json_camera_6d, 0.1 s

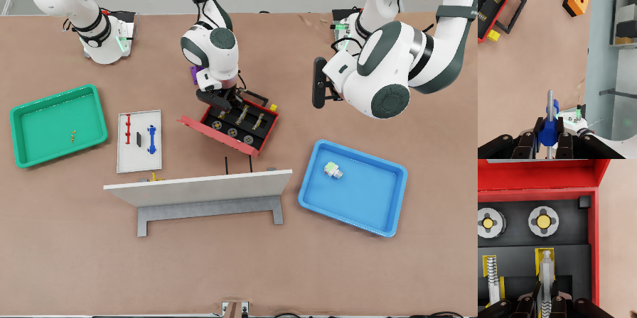R -48 -200 1145, -2 37 93, -89 -43 15, 16. L 270 -256 879, -3 -43 90, -6 -90 -44, 21. Camera 1043, -1 -33 -94
{"right": {"position": [-0.048, -0.200, 1.145], "rotation": [-0.454, 0.825, -0.336, -0.891, -0.428, 0.152], "gripper": 0.016}, "left": {"position": [0.270, -0.256, 0.879], "rotation": [-0.998, 0.064, -0.005, -0.056, -0.899, -0.435], "gripper": 0.021}}

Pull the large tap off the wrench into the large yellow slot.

{"right": {"position": [-0.043, -0.196, 1.158], "rotation": [-0.447, 0.847, -0.288, -0.894, -0.419, 0.156], "gripper": 0.000}, "left": {"position": [0.269, -0.256, 0.879], "rotation": [-0.998, 0.064, -0.005, -0.055, -0.899, -0.435], "gripper": 0.000}}
